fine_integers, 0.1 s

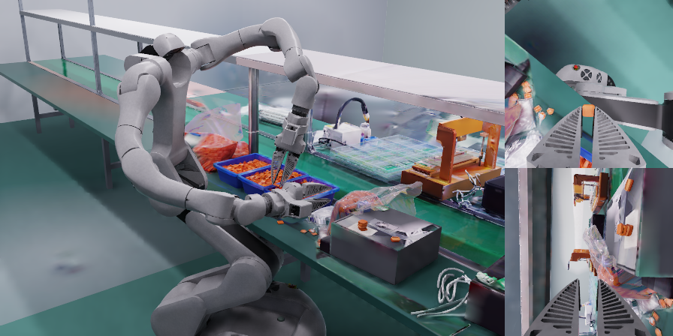R 600 -139 218, 54 84 -11, -2 -12 -99, 31. L 413 -35 197, -23 -19 -96, -97 -7 24, 20. Camera 908 -1672 869, -32 88 -34, 94 34 0
60032,-13940,21781,-16479,4391,-4676,3091,41309,-3477,19700,20980,-19198,-575,1962

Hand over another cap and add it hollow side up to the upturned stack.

54241,-11914,19710,-12974,6494,-3124,3290,42719,-4467,23341,20794,-18338,-356,1726
